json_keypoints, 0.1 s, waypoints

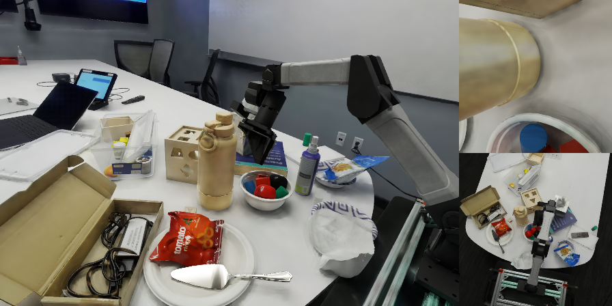R 440 58 112, 3 52 -85, 24 -83 -50, 35. Camera 74 569 429, 62 -65 -44, -70 -71 7
{"arm": {"points": [437.1, -5.3, 214.4, 433.6, 80.4, 126.1, 446.7, 35.0, 98.5]}}

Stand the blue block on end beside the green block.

{"arm": {"points": [443.5, 5.0, 205.0, 441.7, 87.7, 113.9, 454.4, 41.2, 87.9]}}
